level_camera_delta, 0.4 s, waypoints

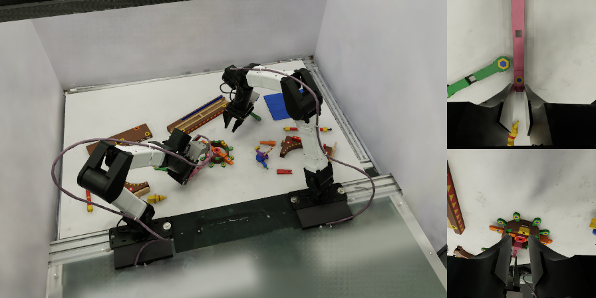R 27 1070 963, -15 99 3, 84 15 -52, 25. L -145 1123 755, 28 89 36, 76 3 -65, 14. Camera 1148, 0 78 62, 100 0 0

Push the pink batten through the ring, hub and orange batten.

R493552478475521497500 L500500500500500500497
